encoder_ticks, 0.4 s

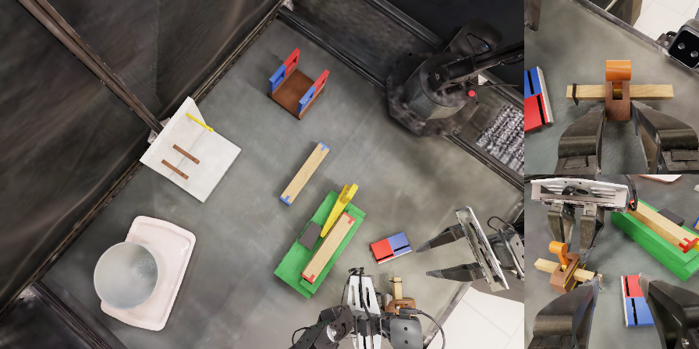R joints 60 16 35 -75 70 140, -178 -129 99, 46 79 -41, 87 -50 0, 37. L joints -11 23 23 -86 24 113, -193 -20 41, -55 -51 -66, -66 75 -3, 24. Camera 97 35 766, 12 -14 -98, -77 -64 0
2727,2227,2451,1191,2850,3638,37,1921,2309,2312,1067,2323,3331,24

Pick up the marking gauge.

2727,2227,2451,1191,2850,3638,36,1929,2322,2310,1058,2322,3336,0
